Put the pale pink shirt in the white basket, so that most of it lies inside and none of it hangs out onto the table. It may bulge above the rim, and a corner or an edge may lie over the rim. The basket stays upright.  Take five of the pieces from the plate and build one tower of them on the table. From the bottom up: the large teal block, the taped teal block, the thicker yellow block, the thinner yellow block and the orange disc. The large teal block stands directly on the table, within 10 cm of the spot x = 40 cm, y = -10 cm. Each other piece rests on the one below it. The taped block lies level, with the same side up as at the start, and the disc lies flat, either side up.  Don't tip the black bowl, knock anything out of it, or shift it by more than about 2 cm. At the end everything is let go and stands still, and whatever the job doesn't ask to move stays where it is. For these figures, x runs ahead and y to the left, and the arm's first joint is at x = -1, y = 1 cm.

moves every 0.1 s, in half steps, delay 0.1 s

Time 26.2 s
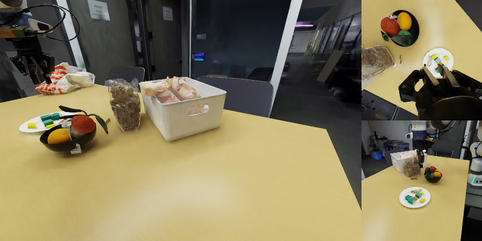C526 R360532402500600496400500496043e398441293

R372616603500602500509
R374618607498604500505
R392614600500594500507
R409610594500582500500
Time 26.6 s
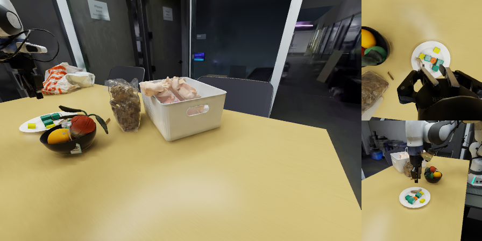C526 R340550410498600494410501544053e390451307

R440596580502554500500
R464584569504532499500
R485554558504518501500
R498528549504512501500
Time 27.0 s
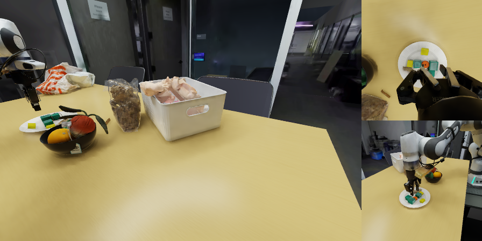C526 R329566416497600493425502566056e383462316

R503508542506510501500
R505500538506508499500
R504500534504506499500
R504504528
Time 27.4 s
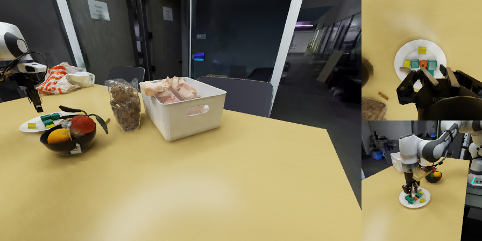C526 R329566418497600495426501567056e383465318

R500506518
R499508508
R498504500
R498500496
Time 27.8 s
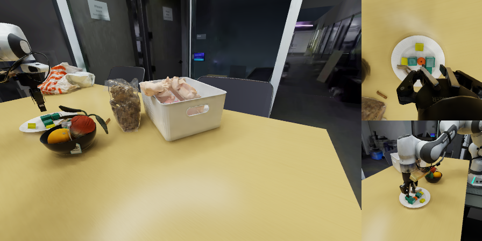C526 R330567422497600496427500568056e382467319

R499496494
R501494492
R503496492
R503496492
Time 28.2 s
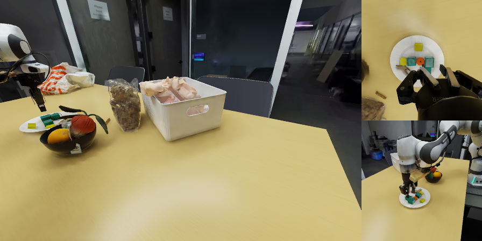C526 R329567422497600496427500568056e382467319

R503496492
R503496494
R501496496
R501496496
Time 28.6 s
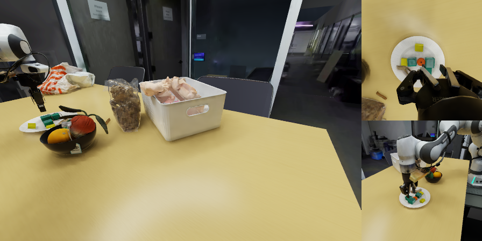C526 R329567421497600495427501569056e382467319

R502496498
R502496498
hold
hold
hold
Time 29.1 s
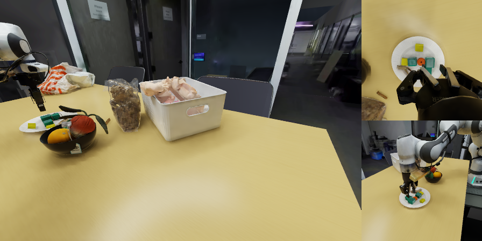C526 R329566421497600495427501569056e382467319

hold
R502502498
R501522496508500501500
R499540496516500502500
R500550498516500502500
R500550498512500500500
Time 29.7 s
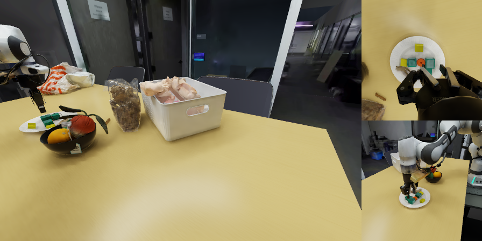C526 R329569421496600498427499569056e382467319

R500540500510500499500
R499532504508500499500
R497526508508500499500
R495522511508500499500
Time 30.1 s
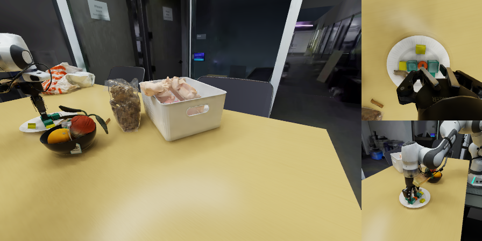C526 R330575419495600499427497568056e382466318

R494518513508500499500
R494514515508500499500
R494512515508500499500
R494510517508500499500
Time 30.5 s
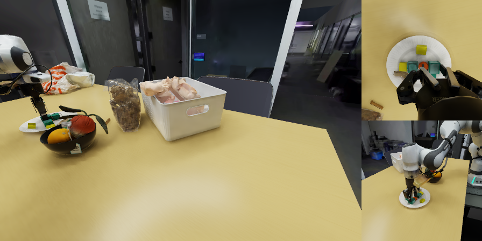C526 R330577419495600499427497568056e382466318

R494510517508500499500
R496510513506500497500
R497508508
R497506506
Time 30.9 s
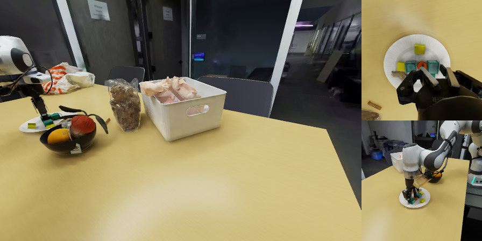C526 R329578420496600501427496568056e382467319

R499502506
R501498506
R501496504
R499496504
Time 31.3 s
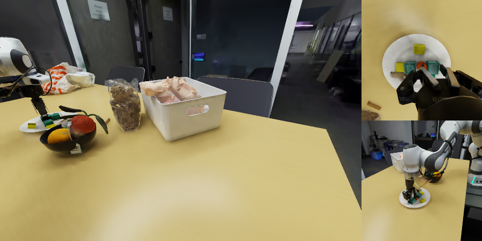C526 R329578420496600502427496568056e381467319

R498498502
hold
hold
hold
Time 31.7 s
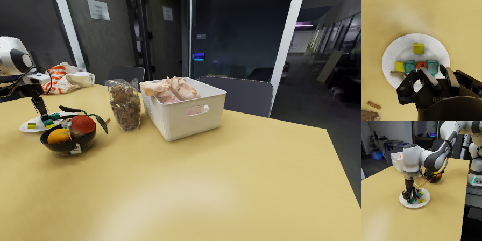C526 R329578421496600502427496568056e381467319

R500500500500500500460
R500500498500500500460
R500500498500500500460
R500500498500500500460
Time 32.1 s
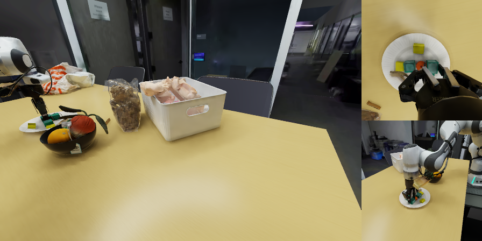C526 R329578421496600502427496568036e381467319

R500500498500500500464
R500500498500500500464
R500500498500500500464
hold
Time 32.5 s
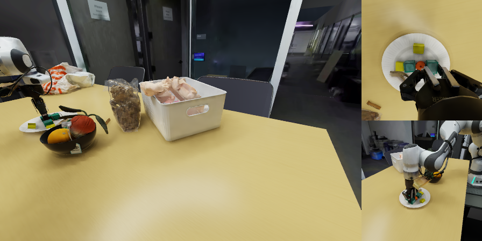C526 R329578421496600503427495568036e381466318

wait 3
R500472498
R500446498
R511404493
R522372483
R561354456
R594352434
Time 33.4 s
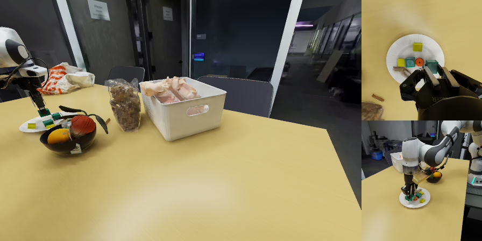C526 R330567422496600504427494568036e383463316

R628360409494500499490
R644370391492498501490
R652386376492496501490
R655398368492494503490
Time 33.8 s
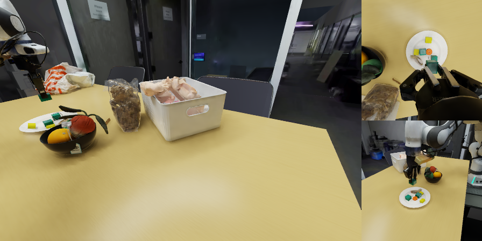C526 R346546416498600505429496570036e390449304

R658420361492494503490
R662436359495494505490
R663456356495494505490
R663468356495494505490
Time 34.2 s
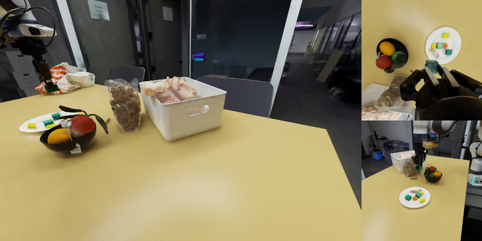C526 R374533400500600503429498570036e400437284

R661482357495494507490
R658488361497494506490
R654494364497494506490
R652494366499494506490
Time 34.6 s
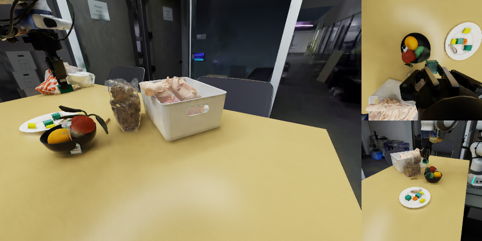C526 R400531383501600500429501570036e406432267

R651496370501494506490
R651496374501494506490
R654504376501494504490
R654512378500494502490
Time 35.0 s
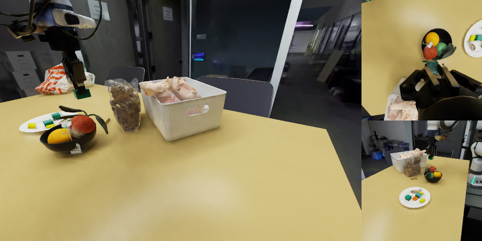C526 R425532367499600499429500571036e409431253

R648532383502492500490
R643550389502492500490
R629584405504492499490
R617610419504492499490
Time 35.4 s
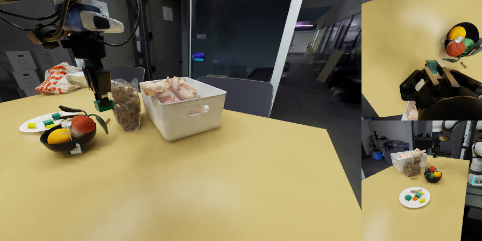C526 R449539350499600497430501571036e411432247

R598632433504492499490
R588644445504492499490
R570634461502492500490
R559620472502494498490
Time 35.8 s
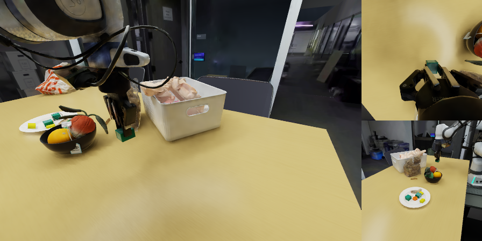C526 R462559340498600498429500570036e413432251

R539602487502494498490
R526592497
R514574502
R511558505
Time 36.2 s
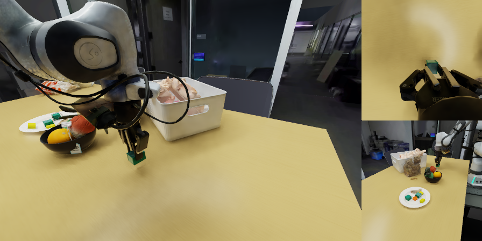C526 R466574337500600497428502569036e417432263

R509534507
R507514507504498501490
R505502509506498501490
R505496509506496501490
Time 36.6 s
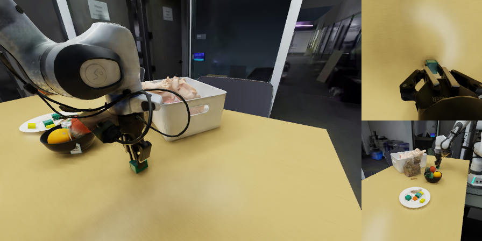C526 R467578337500600496428503569036e418433268

R505496509506496501490
R505496509506496501490
R505498507
R502498504
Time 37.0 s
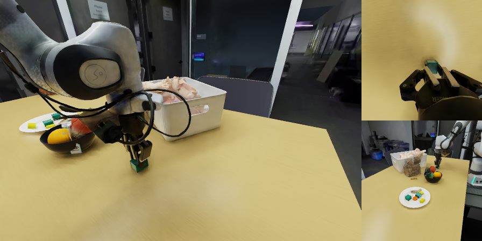C526 R467578338499600498427501569036e418433268

hold
hold
hold
hold
